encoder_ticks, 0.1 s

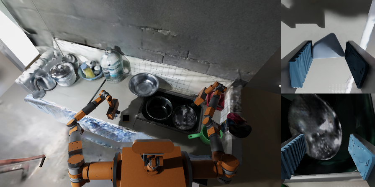R joints 155 -77 -57 -36 -6 109 -80, 608 -427 241, -2 35 -94, 82 -53 -22, 55. L joints -138 -67 150 -78 129 -91 -119, 514 288 205, -1 -1 -100, -97 26 0, 40. Camera -116 37 1493, 56 1 -83, -1 -100 -2
3807,1169,1399,1634,1976,3290,1134,55,473,1284,3759,1165,3511,1018,692,40

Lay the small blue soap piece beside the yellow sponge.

3778,1169,1378,1640,1970,3218,1097,55,517,1274,3740,1181,3550,1045,709,29
